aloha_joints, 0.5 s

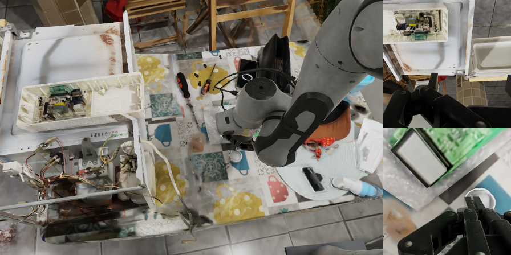R joints 8 44 3 -135 -49 177 -79, 409 -205 50, -1 -1 -100, -69 -73 1, 7. L joints 3 -62 8 -161 2 127 6, 352 402 582, 49 -2 -87, 0 100 -2, 89. Camera 65 10 904, 45 -8 -89, -9 -100 4
[0.047, -1.089, 0.139, -2.802, 0.044, 2.220, 0.103, 1.00, 0.144, 0.764, 0.046, -2.350, -0.857, 3.091, -1.378, 0.08]

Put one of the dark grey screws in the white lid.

[0.047, -1.089, 0.139, -2.802, 0.044, 2.220, 0.103, 1.00, 0.177, 0.779, -0.008, -2.375, -0.898, 3.158, -1.394, 0.00]
